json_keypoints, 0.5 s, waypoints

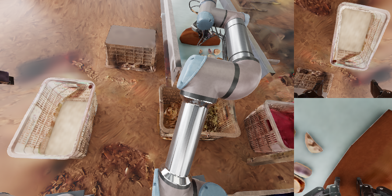R 857 -526 542, 17 -34 -93, 89 47 -1, 32. L 373 348 762, 49 0 -87, -3 100 -2, 88. Camera 92 -35 1102, 50 -11 -86, -11 -99 6
{"right": {"points": [837.3, -485.3, 653.1, 834.2, -537.8, 542.1, 880.5, -513.5, 541.6]}, "left": {"points": [314.2, 348.0, 867.2, 371.1, 401.7, 761.5, 374.0, 294.2, 763.2]}}

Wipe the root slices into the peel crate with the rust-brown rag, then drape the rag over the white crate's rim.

{"right": {"points": [838.0, -488.1, 649.9, 848.5, -532.5, 538.4, 866.3, -523.4, 538.3]}}
